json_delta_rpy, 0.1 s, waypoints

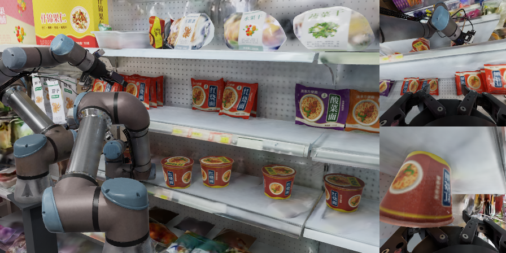R 494 433 111, 65 73 -22, -76 63 -17, 88. L 373 241 448, 83 2 -55, -2 100 0, 87. Camera -473 -996 632, 70 68 -24, 70 -72 0

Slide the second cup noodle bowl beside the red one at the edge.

{"right": {"position": {"x": -0.4, "y": -14.2, "z": -0.8}, "rotation": {"roll": -0.2, "pitch": 0.2, "yaw": 0.0}}}
